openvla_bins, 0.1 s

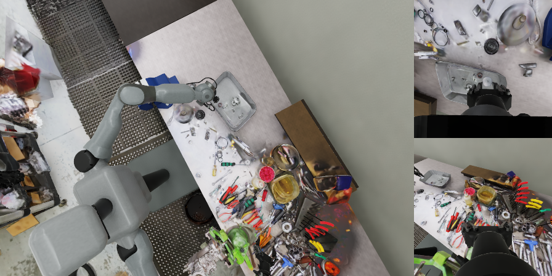R 319 559 1027, 32 -41 86, 84 55 -6, 89. L 51 -262 1255, 22 -7 97, -75 -65 12, 40. Camera 1325, 0 -7 -100

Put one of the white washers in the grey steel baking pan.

128 128 128 128 128 128 255 130 128 145 128 129 125 85
